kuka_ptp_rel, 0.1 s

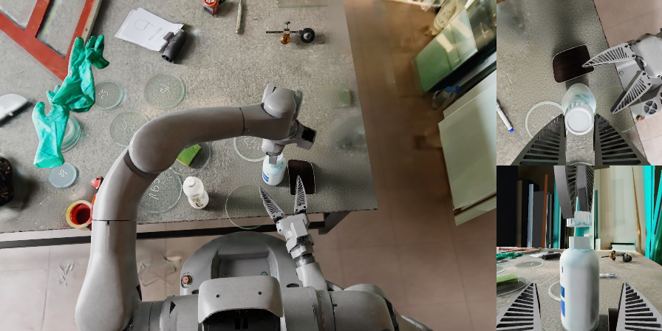R joints -76 -42 -46 -92 11 44 -38, 390 -131 96, 97 23 -3, 23 -97 0, 118. L joints -54 -4 110 -80 -45 55 -59, 450 -114 214, 0 0 -100, -94 33 0, 42. Camera 27 -13 1366, 32 -1 -95, -5 -100 0

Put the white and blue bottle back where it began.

R: PTP_REL {A1 2.64, A2 1.29, A3 -0.17, A4 1.06, A5 1.64, A6 -1.58, A7 1.59}
R: GRIP(119.5)
L: GRIP(28.0)
